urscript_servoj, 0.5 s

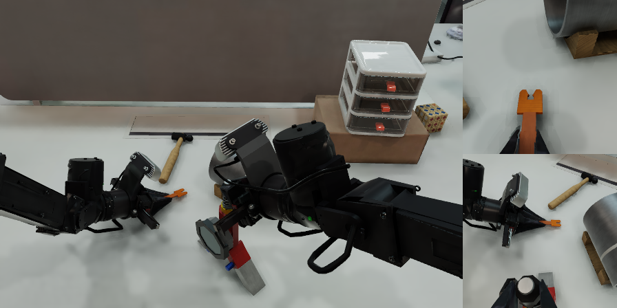R joints 39 89 66 -5 -2 -4, 367 2 202, 65 58 -49, 67 -74 2, 18. L joints -5 129 72 24 40 24, 524 146 16, 58 -69 -43, -77 -64 0, 11. Camera -43 1 606, 77 0 -63, 0 -100 0
servoj([0.6851, 1.5512, 1.1443, -0.0901, -0.0399, -0.0689]) # right
rq_move(203) # right
servoj([-0.0820, 2.2533, 1.2627, 0.4236, 0.6926, 0.4129]) # left
rq_move(222) # left

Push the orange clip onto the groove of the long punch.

rq_move(255) # right
servoj([-0.1022, 1.9481, 0.8036, 0.6330, 0.6835, 0.3862]) # left
rq_move(255) # left
